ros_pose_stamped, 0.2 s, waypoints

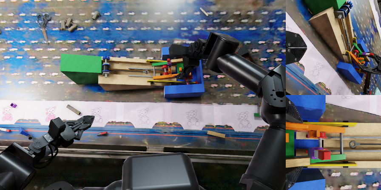R 535 -97 97, -3 41 -91, 100 6 0, 84. L 269 280 202, 53 -54 -65, -71 -70 0, 0. Camera 153 -7 1102, 24 7 -97, 1 -100 -7
right_pose: {position: {x: 0.5353, y: -0.0966, z: 0.0973}, orientation: {x: -0.669, y: -0.713, z: -0.144, w: 0.153}}
right_gripper: {position: 0.0839}
left_pose: {position: {x: 0.2689, y: 0.2796, z: 0.2017}, orientation: {x: 0.838, y: -0.349, z: 0.387, w: 0.164}}
left_gripper: {position: 0.0000}

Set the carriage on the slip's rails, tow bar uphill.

right_pose: {position: {x: 0.5353, y: -0.0967, z: 0.0941}, orientation: {x: -0.669, y: -0.713, z: -0.144, w: 0.153}}
right_gripper: {position: 0.0698}
left_pose: {position: {x: 0.2689, y: 0.2796, z: 0.2017}, orientation: {x: 0.838, y: -0.349, z: 0.387, w: 0.163}}
